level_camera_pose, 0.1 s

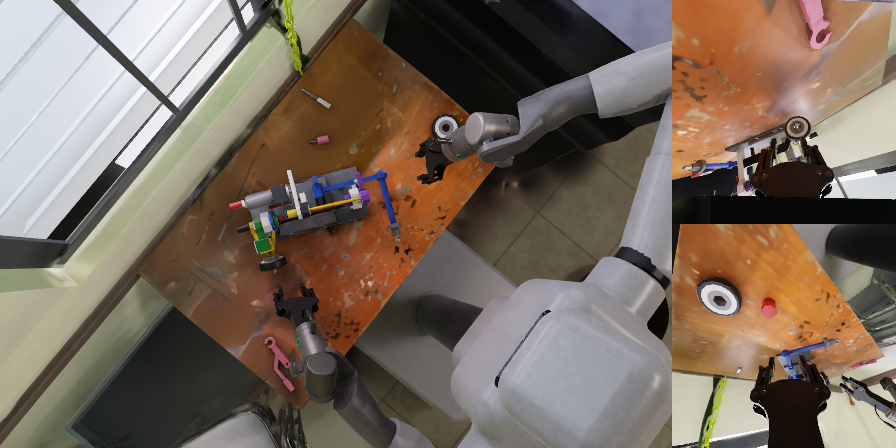R 197 1221 205, -33 94 -10, 4 -9 -100, 45. L -84 1244 -62, -28 77 57, -96 -28 -10, 43. Camera 1330, 1 100 7, 100 -1 0
R549805301467594490504491400045 L479811235472577557404472490043

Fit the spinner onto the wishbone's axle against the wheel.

R555809303469595494505495400043 L479811235472577557404472490042
